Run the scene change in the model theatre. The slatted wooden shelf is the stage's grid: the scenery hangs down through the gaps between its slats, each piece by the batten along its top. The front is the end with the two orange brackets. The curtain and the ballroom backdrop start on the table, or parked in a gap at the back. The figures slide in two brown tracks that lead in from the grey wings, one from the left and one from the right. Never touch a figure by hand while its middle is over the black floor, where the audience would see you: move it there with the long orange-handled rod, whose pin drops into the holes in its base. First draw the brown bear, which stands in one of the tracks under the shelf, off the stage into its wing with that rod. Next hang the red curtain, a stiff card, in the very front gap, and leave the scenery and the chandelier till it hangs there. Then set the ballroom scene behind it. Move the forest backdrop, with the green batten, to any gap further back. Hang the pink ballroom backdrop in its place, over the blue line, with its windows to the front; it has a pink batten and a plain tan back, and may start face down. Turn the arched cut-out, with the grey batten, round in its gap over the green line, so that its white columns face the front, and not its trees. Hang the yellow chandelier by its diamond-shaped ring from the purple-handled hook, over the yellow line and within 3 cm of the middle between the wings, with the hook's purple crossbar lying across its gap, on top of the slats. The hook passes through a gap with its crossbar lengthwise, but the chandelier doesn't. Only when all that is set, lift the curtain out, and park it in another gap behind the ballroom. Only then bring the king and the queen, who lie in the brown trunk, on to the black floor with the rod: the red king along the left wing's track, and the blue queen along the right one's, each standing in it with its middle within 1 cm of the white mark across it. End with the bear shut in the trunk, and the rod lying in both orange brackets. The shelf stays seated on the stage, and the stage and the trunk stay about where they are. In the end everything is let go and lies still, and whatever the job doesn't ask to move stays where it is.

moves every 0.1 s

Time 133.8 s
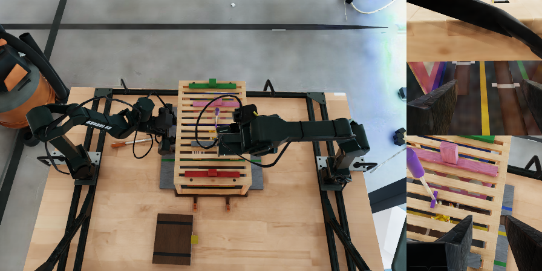C566 R535699349496573568598490517030 L487737359591541497498498400057

R512505496494497497500
R503501499
hold
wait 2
R502500501499500500500
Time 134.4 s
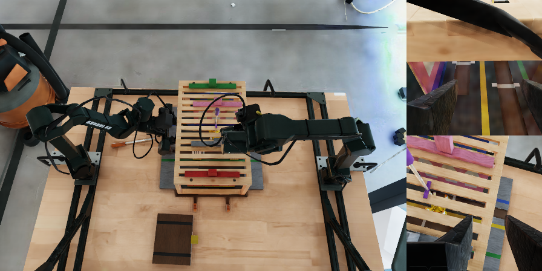C566 R537700348495575566598490519030 L487737359591541497498498400057

R506501503497500500500
R512503506494500498500
R518503509491499498500
R523504511489498498500
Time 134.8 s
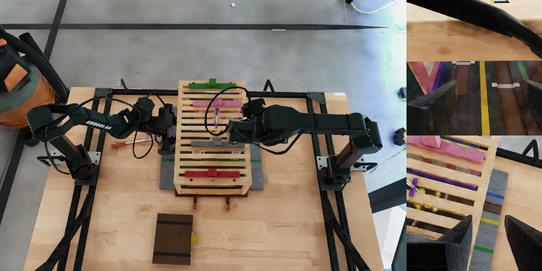C566 R542701351497581558597490520030 L487737359591541497498498400057

R528506511487497499500
R531507509485496501500
R533508506484494503500
R534507504484493505500
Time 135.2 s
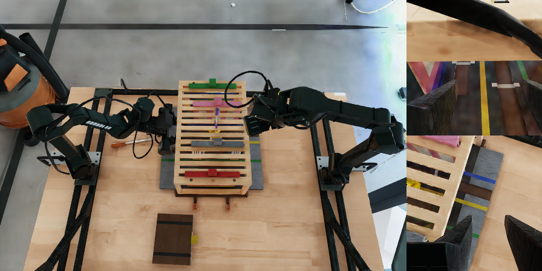C566 R555703354491591540596498527030 L487737359591541497498498400057

R534508500484491507500
R532507497486490510500
R529507493489488514500
R526507490492487517500
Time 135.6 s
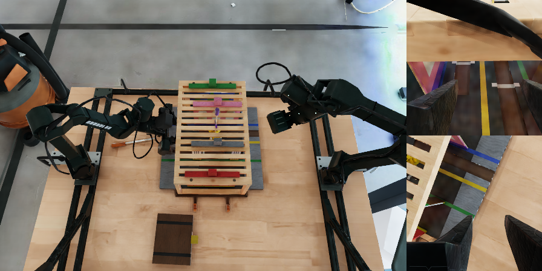C566 R568706352471593521590519539030 L487737359591541497498498400057

R522506488495486519500
R517505487499486520500
R513505486503486521500
R510504487507486521500
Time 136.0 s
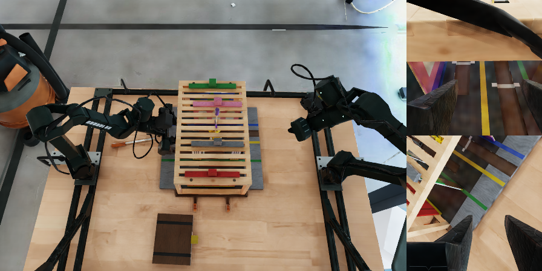C566 R575708347443581513573542554030 L487737359591541497498498400057

R507504488510487521500
R504503489513488520500
R503504491515490518500
R502503493516491516500
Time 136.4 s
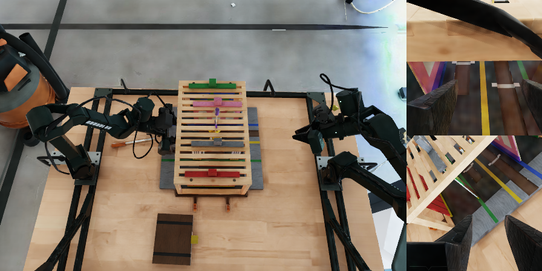C566 R576709343422560516551546573030 L487737359591541497498498400057

R501503494516492515500
R500503495516494513500
R500503496514495511500
R500503497512496508500
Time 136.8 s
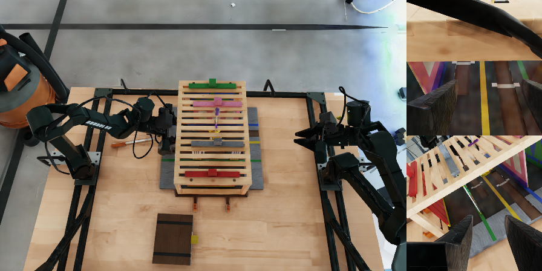C566 R576710341412542521537535586030 L487737359591541497498498400057

R500502498510497505500
R500502499505499503500
hold
hold
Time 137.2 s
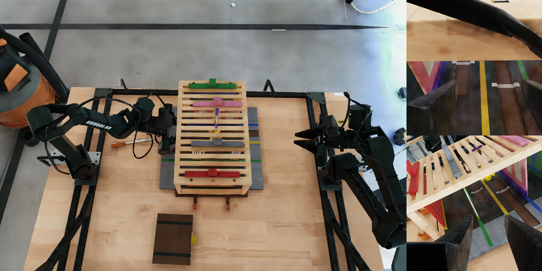C566 R576711341410537523535531588030 L487737359591541497498498400057

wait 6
L499499500
L496494499
L490489497499500501500
L485486494499500502500
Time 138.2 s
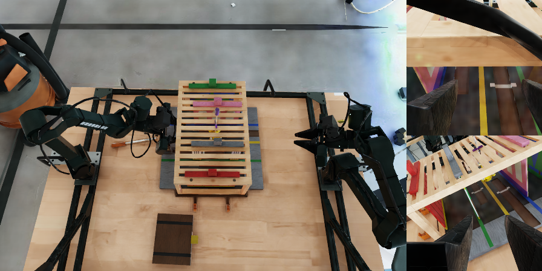C566 R576710341410537523535531588030 L485734358591541497498497400057

L480484490498501503500
L475483489498501503500
L471483486498501503500
L469484483498501503500
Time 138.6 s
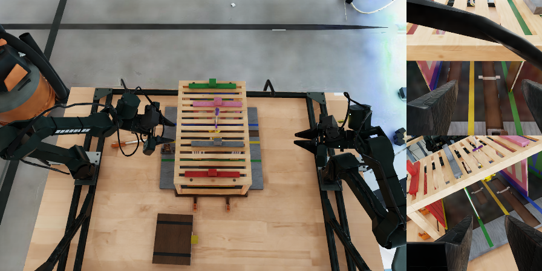C566 R576711341410537522535531588030 L475727354590544495497494400057

L468486481498501503500
L467489481498501502500
L467493480498501502500
L470496480498501502500
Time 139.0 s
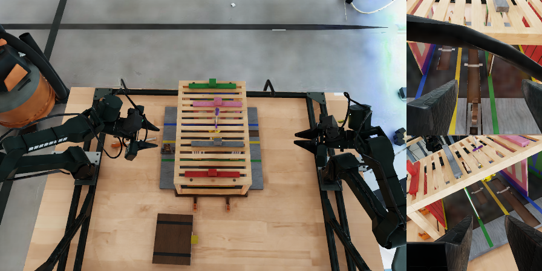C566 R576711341410537522535531588030 L462722346588547493496492400057

L474498482498501502500
L478499485498501502500
L483500489
L490501493
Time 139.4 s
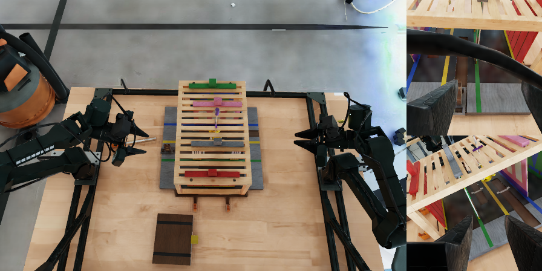C566 R576710341410537523535531588030 L454721341587548491495489401057

L496501497
hold
hold
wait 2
L503499500
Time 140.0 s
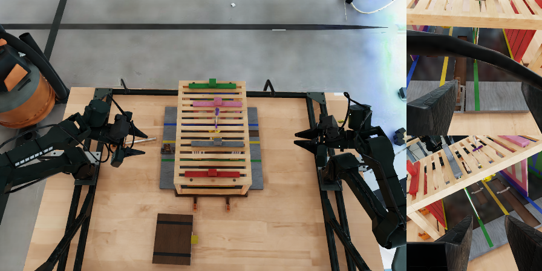C566 R576710341410537523535531588030 L453721340587548491495490401057

L511496501501500500500
L523492502503500500500
L535488502505499499500
L546485498506499498500
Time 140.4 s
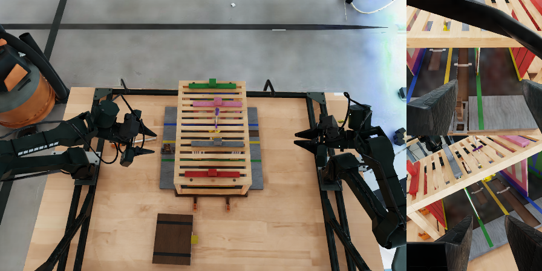C566 R576710341410537523535531588030 L464718341587548493495495400057

L555483491505499496500
L561482480503498493500
L562483469502498492500
L558486461500498491500
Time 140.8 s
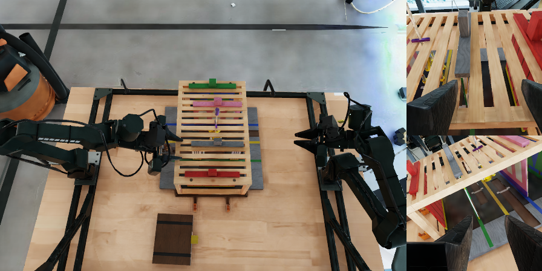C566 R576710341410537523535531588030 L485713333591542497496500400057

L550489455498498490500
L539493455497499491500
L528496462497499493500
L516497477498499496500
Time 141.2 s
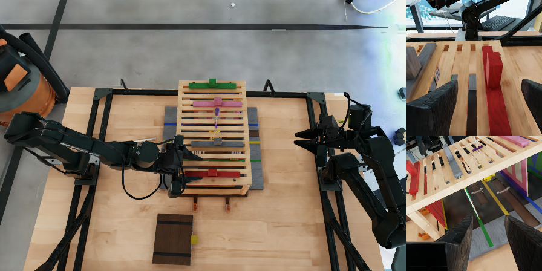C566 R576710341410537523535531588030 L502710315595530497497498400057

L506499490
L501500498
hold
hold
hold
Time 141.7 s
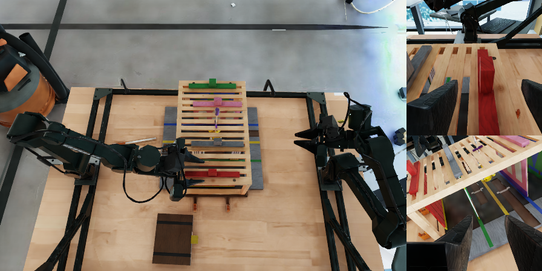C566 R576710341410537523535531588030 L503710313596529497498498400057

L506502500500500500473
L512504500500500500473
L514503501500500499483
L512503501
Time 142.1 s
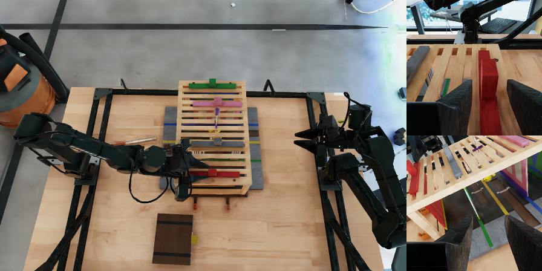C566 R576710341410537523535531588030 L507711313596529498499497400031

L511503500
L511502500
L511502500
L506501500500500500469
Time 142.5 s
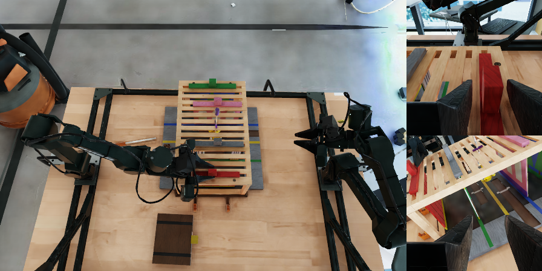C566 R576710341410537523535531588030 L511712313596529498499497400025

L502500499500500500469
L500499500500500500482
L500499500500500500487
L500500500500500500487
L500500500500500500487
L500494500
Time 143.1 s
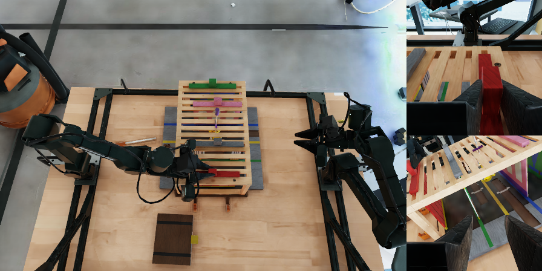C566 R576710341410537523535531588030 L511712313596529498499497400014

L500488500
L500484500
L500484500
L500484500
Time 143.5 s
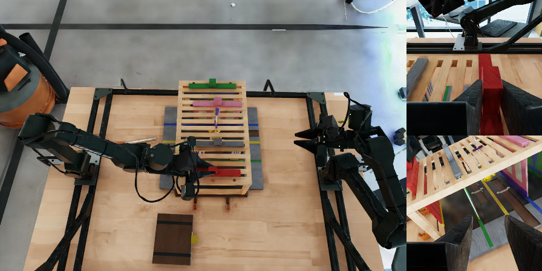C566 R576710341410537523535531588030 L511708313595530498498497400014

L499489499
L499488500
L500486500
L500484500
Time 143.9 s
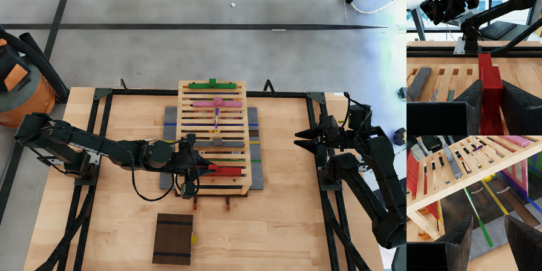C566 R576710341410537523535531588030 L511702313595530498498497400014

L499484500
L500484500
L500488500
L500488500
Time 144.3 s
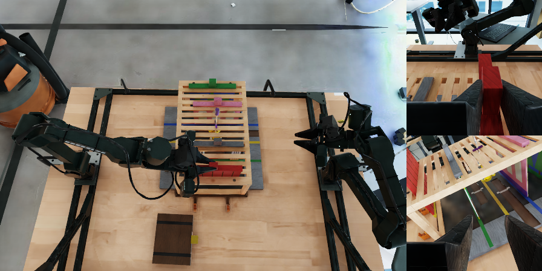C566 R576710341410537523535531588030 L511696313595530498498497400014

L499485500
L499483501
L500484500
L500485500
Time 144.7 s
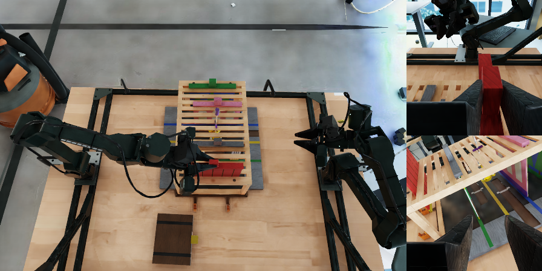C566 R576710341410537523535531588030 L511691314595530498498497400014

L500487500
L500487500
L500486500
L499485500
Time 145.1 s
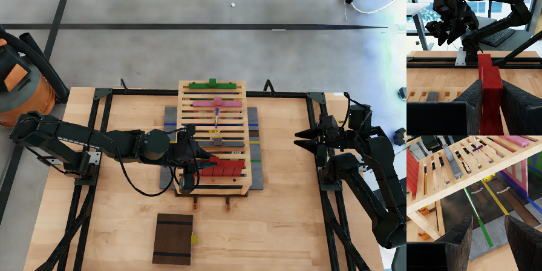C566 R576710341410537523535531588030 L511685314595530498498497400014

L499484500
L499484500
L500487500
L500488500
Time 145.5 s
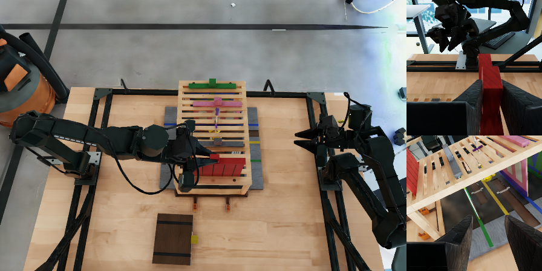C566 R576710341410537523535531588030 L511680314596529498498497400014

L500485500
L500485500
L499484500
L500485500
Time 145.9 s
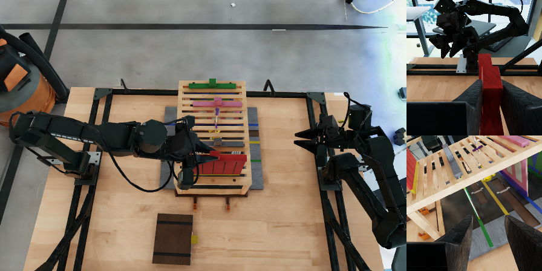C566 R576710341410537523535531588030 L511674314596529498498497400014

L500488500
L500495500
hold
hold
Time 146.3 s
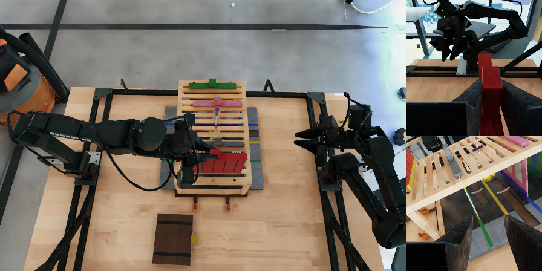C566 R576710341410537523535531588030 L511671314596529498498497400014

hold
L503495505501500499490
L507481520504501497490
L511463541508502493490
L509447559512502490490
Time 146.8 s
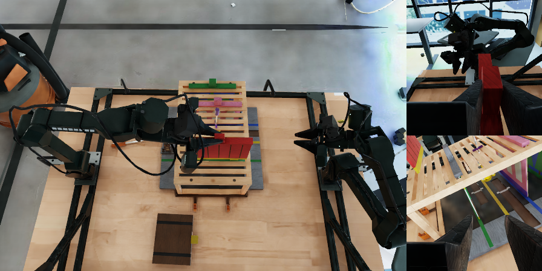C566 R576710341410537523535531588030 L515662325597523498497504400014

L503440568515501488490
L494439570517501488490
L488445565518501489490
L485456551516500491490
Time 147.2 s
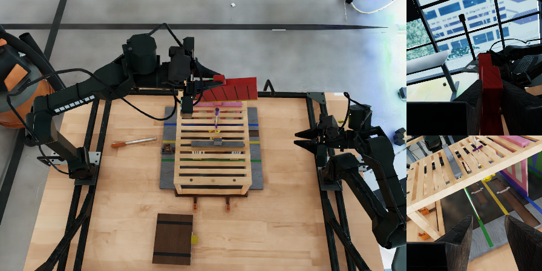C566 R576710341410537523535531588030 L513639353600508499497526403014

L489473530511500495490
L495489511505500498490
L499497501
hold
